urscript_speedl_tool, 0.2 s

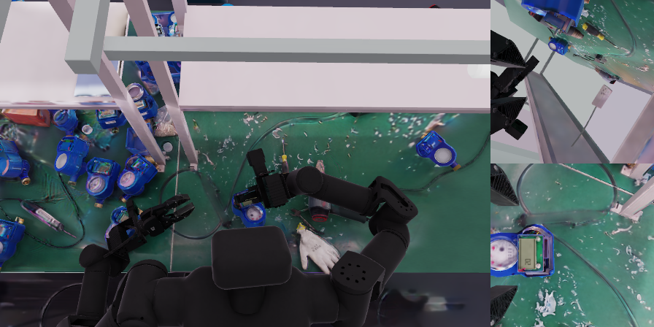R 46 1183 299, -23 96 17, 92 16 35, 94. L -166 1153 263, 86 1 51, -25 -86 44, 39. Camera 1392, 2 95 33, 100 -2 0

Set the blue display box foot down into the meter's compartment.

speedl(in_tool([0.006, 0.001, -0.010, -0.03, 0.01, -0.01]), a=5) # right
rq_move(29) # right
speedl(in_tool([0.000, 0.000, 0.000, 0.00, 0.00, 0.00]), a=5) # left
rq_move(161) # left
